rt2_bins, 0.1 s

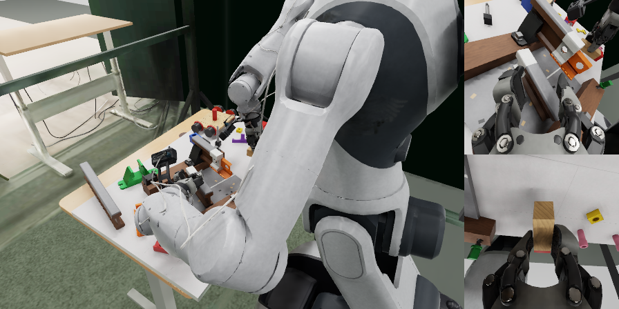R 281 -118 63, -26 -4 -97, 17 -99 -1, 27. L 363 151 103, 37 -87 -31, -78 -48 41, 45. Camera -114 660 698, 44 -67 -60, -83 -55 0

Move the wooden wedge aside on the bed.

0 127 130 126 128 128 128 255 128 128 128 128 128 128 159
